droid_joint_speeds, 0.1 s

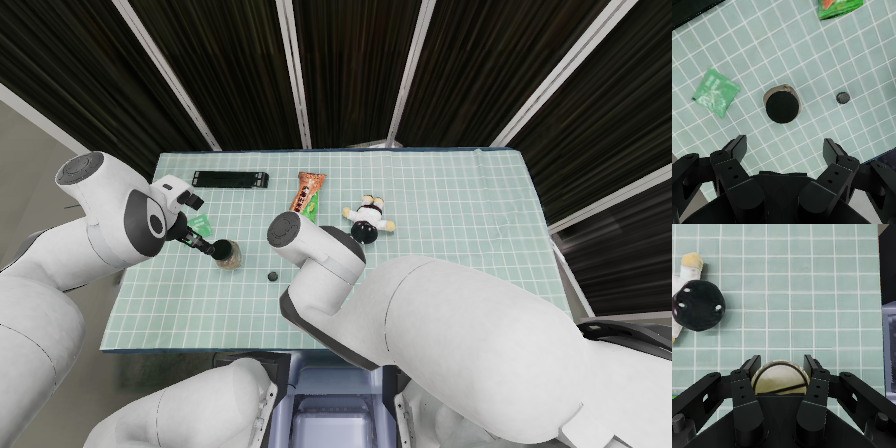R joints 43 3 2 -144 -18 135 100, 315 21 122, 2 -28 -96, -100 -7 0, 50. L joints 26 -23 -4 -157 -6 132 7, 339 378 207, -2 -6 -100, -43 -90 6, 85. Camera 142 10 876, 38 3 -93, 7 -100 0

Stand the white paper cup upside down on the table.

[0.30, 0.54, -0.07, 0.46, -0.24, -0.68, 0.34, 0.41, 0.04, -0.01, -0.05, -0.01, 0.06, 0.03, -0.05, 0.00]
